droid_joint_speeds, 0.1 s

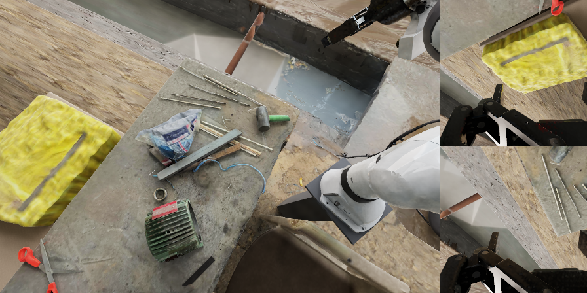R joints -5 -62 -5 -161 -2 126 -11, 346 -486 376, 44 -1 -90, 0 100 -1, 88. L joints -1 -64 10 -161 6 126 2, 347 479 386, 47 -2 -88, 1 100 -2, 88. Camera 153 -4 756, 28 -19 -94, -56 -83 0

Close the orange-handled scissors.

[0.00, 0.00, 0.00, 0.00, 0.00, 0.00, 0.00, 0.00, 0.03, 0.31, 0.08, -0.05, 0.03, 0.15, -0.01, 0.45]
